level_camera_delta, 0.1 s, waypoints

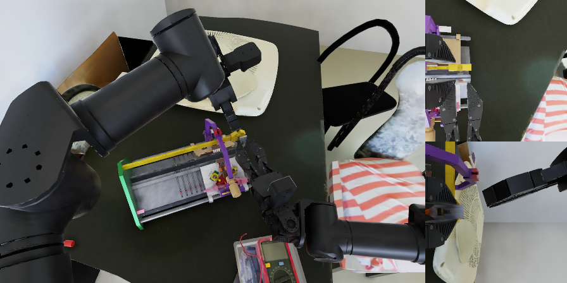R 93 578 396, -35 1 94, 94 0 35, 22. L 58 510 423, 30 95 10, 31 1 -95, 25. Camera 750, 0 82 58, 100 0 0

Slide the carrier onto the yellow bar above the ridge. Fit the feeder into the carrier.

R495500509501503500478 L499500500500500500501
